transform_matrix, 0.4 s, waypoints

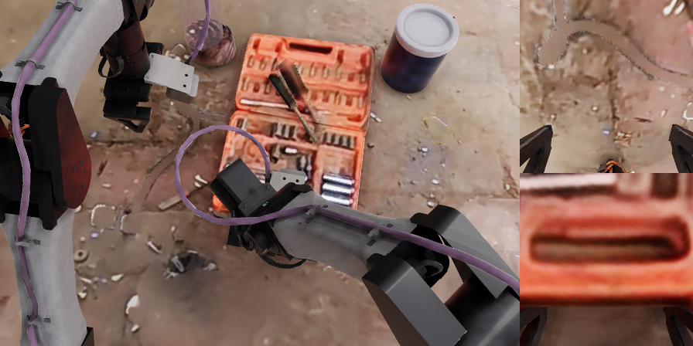R 276 8 14, 34 -2 -94, -5 -100 0, 89. L 427 253 118, -1 2 -100, -100 -8 1, 89. Camera -17 -6 792, 45 7 -89, 14 -99 0
right matrix: 0.937 -0.053 0.345 0.276 -0.049 -0.999 -0.021 0.008 0.345 0.002 -0.938 0.014; gripper: 0.089
left matrix: 0.077 -0.997 -0.011 0.427 -0.997 -0.077 0.021 0.253 -0.022 0.010 -1.000 0.118; gripper: 0.089

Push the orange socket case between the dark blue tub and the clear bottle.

right matrix: 0.867 -0.088 0.491 0.363 -0.077 -0.996 -0.042 0.000 0.493 -0.001 -0.870 0.024
left matrix: 0.076 -0.997 -0.011 0.428 -0.997 -0.076 0.021 0.253 -0.022 0.010 -1.000 0.118
